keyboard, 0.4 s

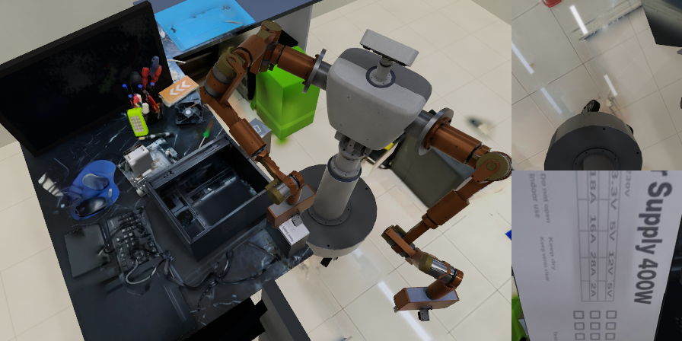R 111 1102 463, 0 100 0, -84 0 -54, 84. L 503 1197 191, -7 99 -11, -100 -7 -6, 84. Base. Camera 1285, 0 86 51, 100 0 0

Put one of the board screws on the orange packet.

R> a24 r66 w14 e3 L> x1 B 0 0 0.1
